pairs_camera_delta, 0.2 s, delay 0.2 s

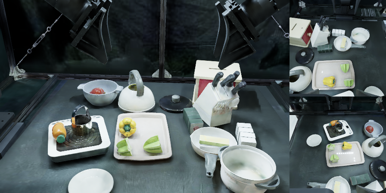R 172 -86 629, -75 55 37, 8 -48 88, 73. L -94 -101 655, 77 57 30, -1 48 -88, 74. Camera 474, 0 -88 -47

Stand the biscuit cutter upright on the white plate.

L: position x=-32 y=+33 z=+21 rotation rx=-0.7 ry=-8.2 rz=+11.6
